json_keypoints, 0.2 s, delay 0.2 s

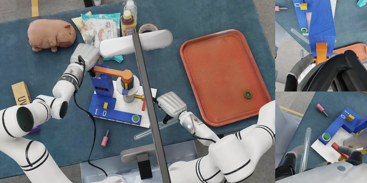R 271 -92 114, -4 66 -75, 95 26 17, 74, tips -1 80 139, -12 144 153, -14 79 83, -30 81 74, -49 81 77. L 433 78 288, -20 -43 -88, 91 -42 0, 31, tips 4 92 123, 27 121 145, 27 71 84, 38 79 72, 51 86 60. Camera -53 46 1417, 31 -7 -95, -22 -98 0
{"right": {"points": [276.3, -170.7, 204.5, 226.7, -104.1, 106.0, 315.4, -79.5, 122.3], "thumb": [-0.7, 80.0, 139.5], "index": [-11.5, 144.2, 153.0], "middle": [-14.4, 78.7, 82.9], "ring": [-30.3, 81.0, 74.0], "little": [-49.2, 80.7, 76.8]}, "left": {"points": [456.5, 129.1, 393.5, 456.4, 67.3, 287.5, 409.7, 88.7, 287.6], "thumb": [4.5, 91.6, 123.1], "index": [26.6, 120.8, 145.3], "middle": [27.3, 71.1, 84.1], "ring": [37.9, 79.3, 71.8], "little": [51.2, 85.8, 59.6]}}

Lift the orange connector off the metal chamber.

{"right": {"points": [276.4, -170.4, 204.7, 227.6, -103.6, 106.4, 314.7, -79.5, 122.4], "thumb": [-0.8, 79.4, 139.9], "index": [-11.5, 144.8, 153.0]}, "left": {"points": [453.5, 124.1, 385.4, 446.9, 65.6, 279.3, 414.5, 80.4, 279.2], "thumb": [3.6, 93.3, 120.2], "index": [26.5, 114.0, 143.1]}}
